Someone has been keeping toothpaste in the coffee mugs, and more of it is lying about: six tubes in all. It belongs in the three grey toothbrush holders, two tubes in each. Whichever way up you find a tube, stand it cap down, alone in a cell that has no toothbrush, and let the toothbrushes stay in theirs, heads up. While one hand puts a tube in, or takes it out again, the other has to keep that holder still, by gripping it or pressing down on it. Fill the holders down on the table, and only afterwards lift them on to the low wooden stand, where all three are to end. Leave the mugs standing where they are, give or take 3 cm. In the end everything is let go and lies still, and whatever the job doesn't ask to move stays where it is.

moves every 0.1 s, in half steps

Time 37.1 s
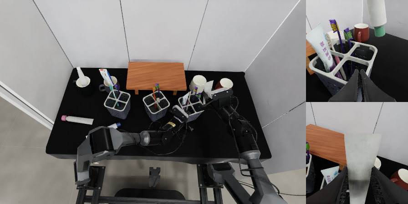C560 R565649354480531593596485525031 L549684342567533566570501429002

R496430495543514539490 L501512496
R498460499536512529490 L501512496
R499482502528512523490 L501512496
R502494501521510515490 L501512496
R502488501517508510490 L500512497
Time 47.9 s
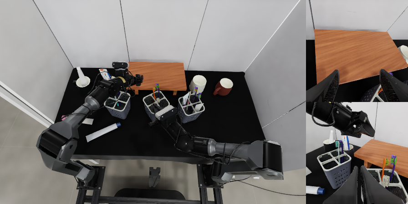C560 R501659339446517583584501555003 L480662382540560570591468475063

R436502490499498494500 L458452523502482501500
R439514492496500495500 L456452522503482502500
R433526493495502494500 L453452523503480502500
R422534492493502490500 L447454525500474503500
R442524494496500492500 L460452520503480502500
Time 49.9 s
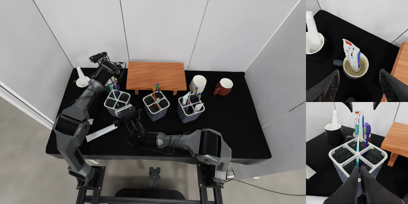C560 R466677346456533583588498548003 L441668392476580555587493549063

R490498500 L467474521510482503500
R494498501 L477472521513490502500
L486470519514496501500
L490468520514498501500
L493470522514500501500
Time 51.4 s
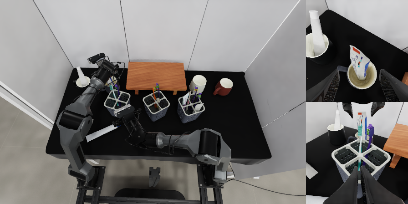C560 R464677346454533583587498549003 L436673396470579553583494555063

L501464508511500498500
L499474504507500500500
L500486500
hold
hold
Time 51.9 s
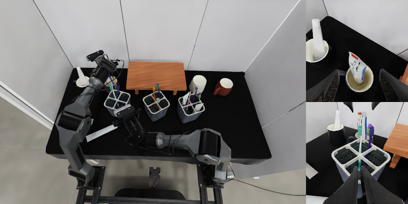C560 R464677346454533583587498549003 L436669397470577557583492555063

hold
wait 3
R492516511 L498524506508498503500
R485530524 L495546514514498508500
R487526520 L498542513514498508500
R492526511 L499540519512500507500
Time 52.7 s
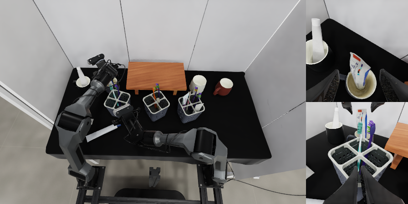C560 R463681349454533583587496549003 L434674398466572561583491556063

R496520502 L497536520511500506500
R496518499 L496538519508500503500
R498522499 L495540521
R501524498 L493538520
R504524498 L491534516
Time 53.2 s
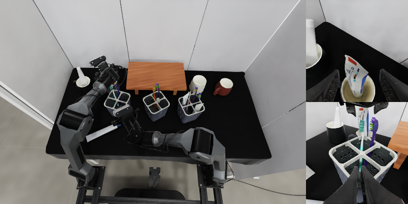C560 R462683349453532583587497550003 L434678402466568565583489555063

R506524499 L489530514
R506526499 L489526514
R506528499 L490524513
R507530500 L492522514
R507524500 L493516512
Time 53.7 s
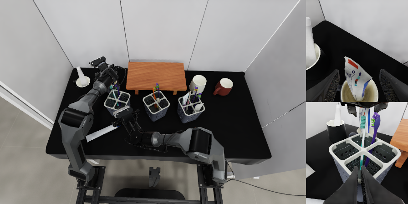C560 R461685349453532582586498550003 L433681403466568565583490555063

R508522499 L496512509
R510522500 L496510505
R510522500 L496510505499500502460
R510522500 L496510505499500502460
R510522500496504495500 L496510505499500502460
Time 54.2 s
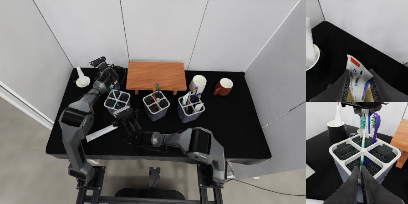C560 R461685349453531582586498550003 L433682404465568565583490555024

R510520500 L498510503499500502470
R508520499 L497508500499500502482
R506518499 L496512499497500500491
R504518498 L498512499497500500494
R504516498 L497510498497500500495
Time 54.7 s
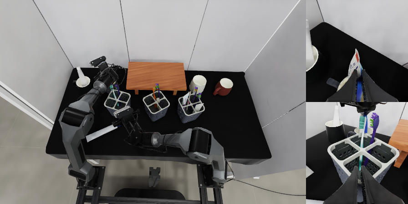C560 R462685349454531583587498549003 L433681405466567566583490554005

R503514500 L497510498
R501516498 L497508498
R501514498 L497508498
R501514498 L497508498
R501514498 L497508498
R501514498 L497508498
R501514498 L498506496
R501514498 L498506496
R501516498 L498506496
R501514498 L498506496
R501514498 L498484496
R501514498 L499462494
R501514498 L499424494
R501514498 L502388491
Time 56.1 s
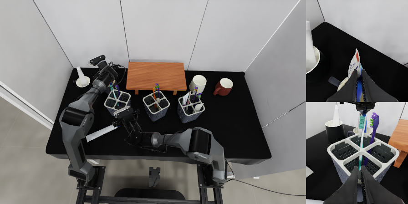C560 R462685349454531583587498549003 L432679405465569563583492555005

R501514498 L504350491
R501514498 L506328489506500499496
R501514498 L529332484510514497496
R501514498 L549350477510530497496
R501514498 L573378469510544497496
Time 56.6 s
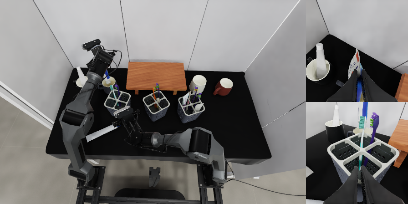C560 R462685349454531583587498549003 L434655404468570564586493550005

R501514498 L590386462511552498496
R501514498 L595392456512552497496
R501514498 L593398455515552496496
R501514498 L570412462515538496496
R501514498 L568416458515540496496
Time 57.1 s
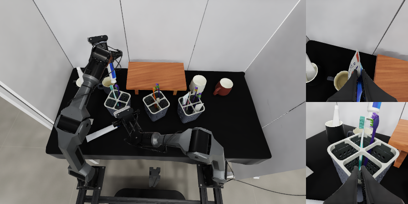C560 R462685349454531583587498549003 L448645398489570570597493523004

R501514498 L574420453515544496496
R501514498 L564428460515538496496
R501514498 L568426451515540496496
R501514498 L572426444515544496496
R501514498 L557432453514536498496
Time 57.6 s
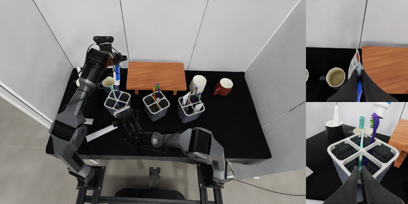C560 R462685349454531583587498549003 L458640391506571570600494498004

R501514498 L557434443514540498496
R501514498 L559438434513544500496
R501516498 L555448422513550502496
R501514498 L557456416513554502496
R501514498 L539480434513544502496
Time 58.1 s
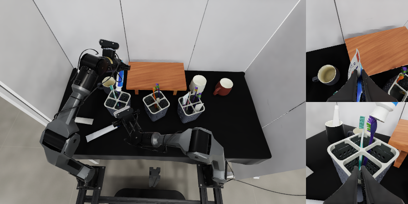C560 R462685349454531583587498549003 L466639379522572565595497470004

R501514498 L523496455513532502496
R501514498 L513502472514520501496
R501514498 L509494482516514499496
R501514498 L507484488515508496496
R501514498 L508476493515506494496
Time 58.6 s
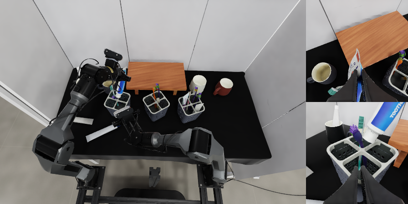C560 R462685349454531583587498549003 L467647375527574562591501459004

R501514498 L508474493515504494496
R501514498 L508472493513502492496
R501514498 L508472493513502492496
R501514498 L509468494513502492496
R501514498 L511466496515502494496
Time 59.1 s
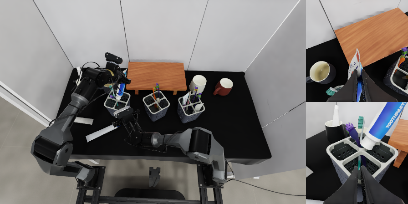C560 R462685349454531583587497549003 L467651375527574562591501459004

R501514498 L511466496513502492496
R501514498 L508464496513502492496
R501514498 L507464498512502494496
R501514498 L508464496512502494496
R501514498 L509464494510502493496
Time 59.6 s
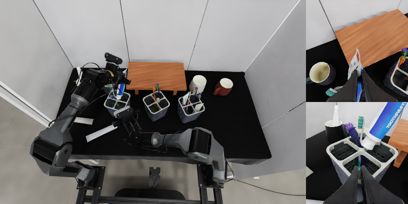C560 R462685349454531583587497549003 L467651375528572563591501459004

R501514498 L511464496509502494496
R501514498 L508466496509502494496
R501514498 L507470498508502496496
R501514498 L506474499508502496496
R501514498 L506482499
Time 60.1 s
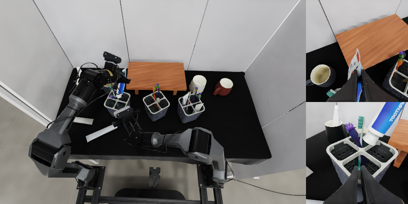C560 R462685349454531583587497549003 L467648375529570566591501459004

R501514498 L506492499
R501514498 L503498500
R501514498
R501514498
R501514498
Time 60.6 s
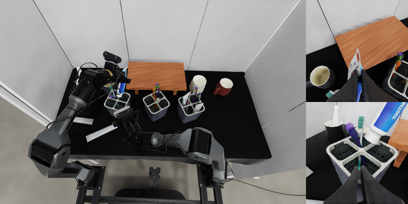C560 R462685349454531583587497549003 L468647374530569566591500458004

R501514498 L507494500502506494497
R501514498 L514486498505512486497
R501514498 L514488495510514480497
R501514498 L508496496509514477497
R501514498 L499520494507510483497
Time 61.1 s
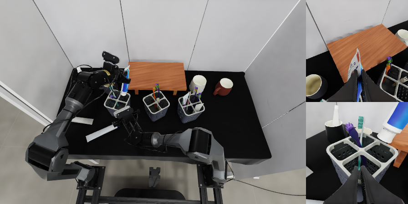C560 R462685349454531583587497549003 L471644373543561566586493450004

R501514498 L493536492503506490497
R501514498 L490546490
R501514498 L487548490
R501514498 L487552488
R501514498 L487556488499498502497
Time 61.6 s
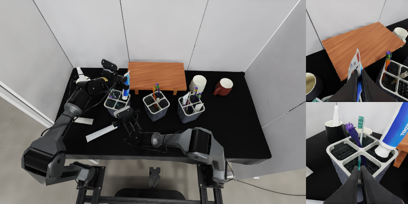C560 R462685349454531583587497549003 L470652371547559566585491448004

R501514498 L485564486
R501514498 L484568485499498504497
R501514498 L484570485
R501514498 L482568484
R501514498 L484564485
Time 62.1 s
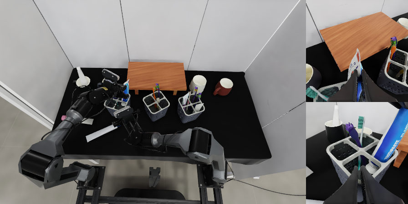C560 R462685349454531583587497549003 L468665367546559566585493447004

R501514498 L484558485498498503497
R501514498 L487548488
R501514498 L487540490
R501514498 L489536492
R501514498 L489532492
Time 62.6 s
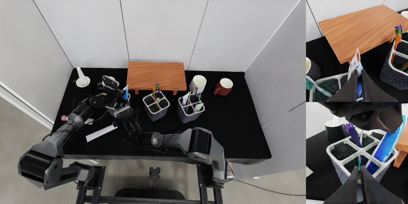C560 R462685349454531583587497549003 L466672366545559566585494447004

R501514498 L490524493
R501514498 L490524493
R501514498 L490524493
R501514498 L490528493
R501514498 L492528491
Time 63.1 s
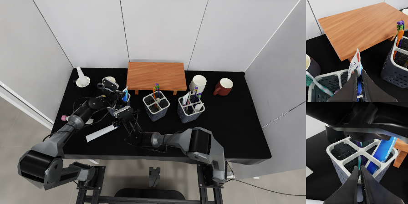C560 R462685349454531583587497549003 L466675365545559567585494448004

R501514498 L493522492
R501514498 L494518495
R501514498 L495514496
R501514498 L495514496
R501514498 L494514495
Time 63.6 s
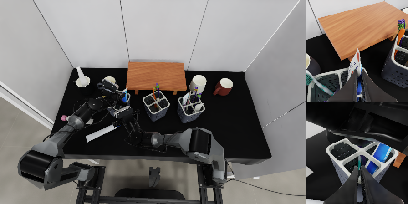C560 R462685349454531583587497549003 L465676365545559567585494448004

R501514498 L495514494
R501514498 L496512495
R501514498 L501508496
R501514498 L501504498
R501514498
R501514498
R501514498
R501514498
R501514498
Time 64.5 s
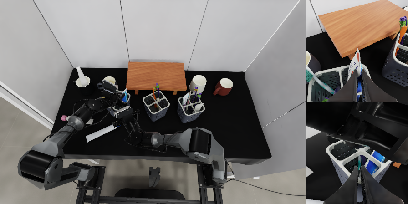C560 R462685349454531583587497549003 L465677364545560567585494448004

R501514498 L501502498500500500508
R501514498
R501514498 L500502500500500500514
R501514498
R501514498 L500500500500500500496
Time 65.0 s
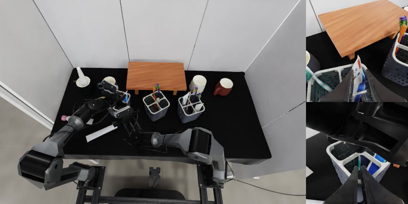C560 R462685349454531583587497549003 L465677364545560566585493448013

R501514498 L500502500500500500491
R501514498
R501514498 L500500500
R501514498
R501514498
R501514498
R501514498
R501514498
R501514498
R501514498
R501514498
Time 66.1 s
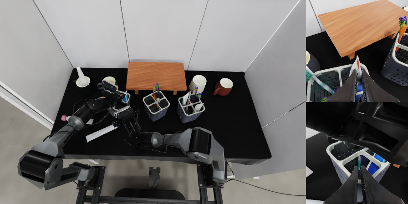C560 R462685349454531583587497549003 L465677364545560566585493448007

R501514498 L500500500500500500510
R501514498 L500502500500500500510
R501514498 L485490479500500500506
R501514498 L472480457
R501514498 L456448445498498499500
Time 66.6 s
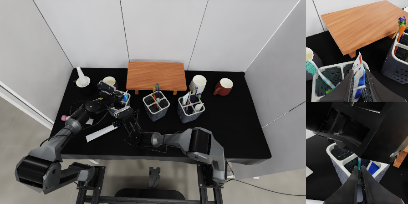C560 R462685349454531583587497549003 L462674361544559567586493449016

R501514498 L449422445498496496500
R501514498 L443412466491486488500
R501514498 L444410486487476480500
R501514498 L450438493482470474540
R501514498 L458464489479468472540
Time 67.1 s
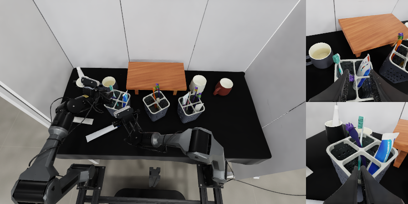C560 R462685349454531583587497549003 L450660356541560569591481463041

R501514498 L465490484476470472533
R501514498 L469502482474470471514
R501514498 L473508480474470471500
R501514498 L475512479474468471500
R501514498 L478518479476468472500
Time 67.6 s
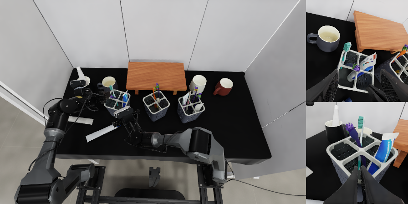C560 R462685349454531583587497549003 L443661353537564567590458490064

R501514498 L477526478474468471500
R501514498 L478530476474470471500
R501514498 L481530476474470471500
R501514498 L485530474474470471500
R501514498 L486528475473468470500
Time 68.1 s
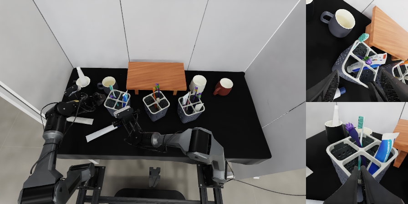C560 R462685349454531583587497549003 L438668349534570563580443519064

R501514498 L486528475473468470500
R501514498 L487530473473468470500
R501514498 L487532473474468471500
R501514498 L490532473474468471500
R501514498 L490530473474468471500
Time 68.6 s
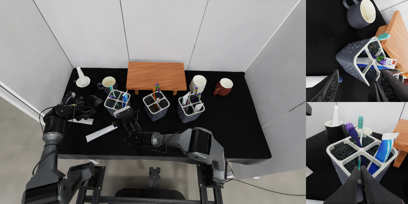C560 R462685349454531583587497549003 L434674344533574558560436548064

R501514498 L490528473474468471500
R501514498 L492528474474468471500
R501514498 L495528474475468469500
R501514498 L495528474475466469500
R501514498 L496528472475466469500
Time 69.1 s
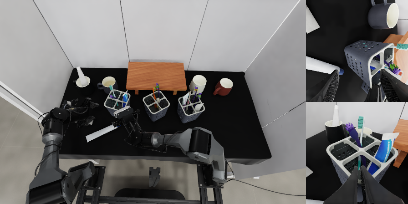C560 R462685349454531583587497549003 L431681339533578553534438571064

R501514498 L497528473474466471500
R501514498 L497528473474468471500
R501514498 L499528474474468471500
R501514498 L499528472473468470500
R501514498 L500530473473466470500
